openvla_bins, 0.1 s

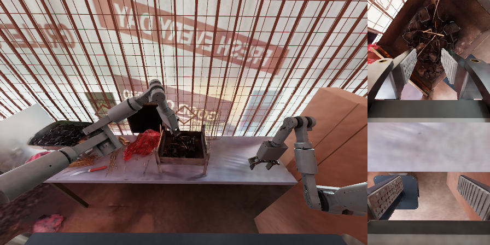R 424 258 672, 0 79 61, 100 0 -1, 81. L -52 68 691, 17 64 75, 65 50 -57, 39. Base. Camera 747, 0 -79 -61

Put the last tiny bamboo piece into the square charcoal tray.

128 128 128 128 128 128 255 111 121 118 125 134 138 128 128 128 128
